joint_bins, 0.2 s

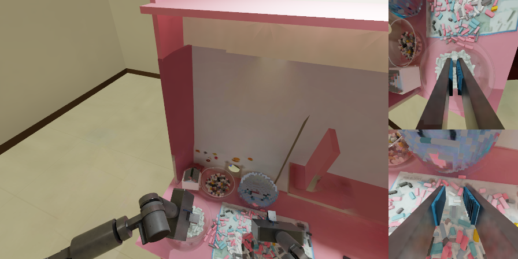R joints 93 -101 67 74 -33 -48 -137, 378 -275 64, 64 -4 -77, -10 -99 -4, 26. L joints -105 -99 155 -83 -7 72 39, 354 10 120, 22 -37 -90, -93 20 -30, 5. Torso joints 277. Base. Camera 57 0 840, 75 1 -66, 0 -100 -1

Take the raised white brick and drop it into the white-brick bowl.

131 128 128 117 120 131 134 91 135 118 128 144 155 128 128 4 128 128 128 128
